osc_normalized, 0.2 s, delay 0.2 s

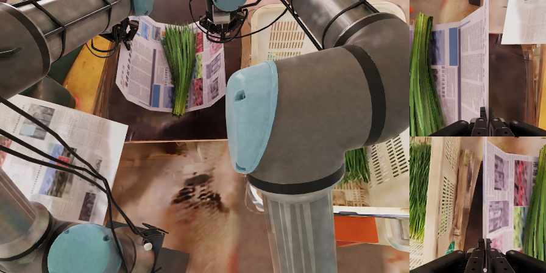R 658 156 286, 0 0 -100, -24 97 0, 3. L 585 447 291, 0 -1 -100, -25 97 0, 3. Camera 51 -7 962, 37 19 -91, 23 -97 -11

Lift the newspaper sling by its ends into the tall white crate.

[-0.005, -0.041, 0.063, 0.000, 0.000, 0.000, 1.00, 0.000, -0.036, 0.062, 0.003, -0.004, -0.014, 1.00]
